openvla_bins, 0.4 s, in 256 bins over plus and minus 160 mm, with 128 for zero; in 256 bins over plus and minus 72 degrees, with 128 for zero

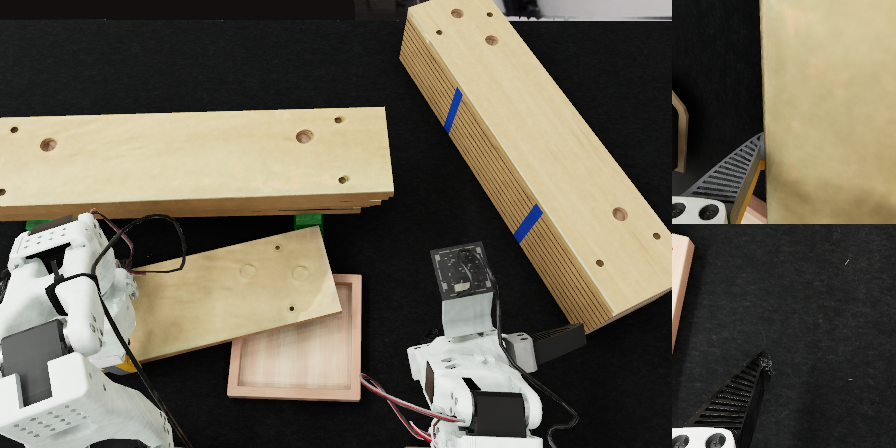R 108 101 537, -2 -9 100, 98 -20 0, 110. L -185 115 550, 12 73 67, -20 -64 74, 93. Camera 573, 3 -43 -90

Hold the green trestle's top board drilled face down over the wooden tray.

128 128 128 128 128 128 255 141 124 108 130 135 142 165
